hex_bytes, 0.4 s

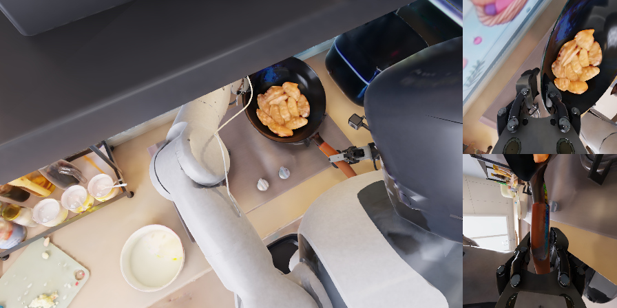R 326 835 349, -91 40 -4, 37 88 30, 33. L 47 762 578, 31 83 47, 93 -15 -35, 5. Camera 968, 0 92 40, 100 0 0

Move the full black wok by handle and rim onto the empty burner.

7E17AA84C80C78B7CFFFF73B78073C83382D792FFF
